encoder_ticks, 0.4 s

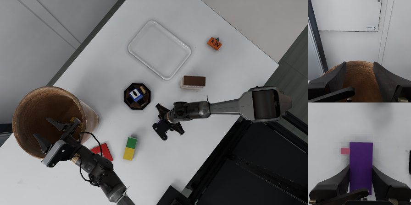R joints 48 118 -74 16 37 -49, 281 28 18, 3 26 -97, 99 -15 -1, 42. L joints -5 108 -74 -12 -30 6, 579 287 313, 100 6 1, 6 -100 -1, 59. Camera 335 44 938, 5 -6 -100, -77 -64 0
2595,3396,1211,2230,2472,1492,42,1991,3274,1203,1911,1702,2111,59

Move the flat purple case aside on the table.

2613,3363,1186,2216,2530,1504,0,1991,3274,1203,1911,1702,2111,60
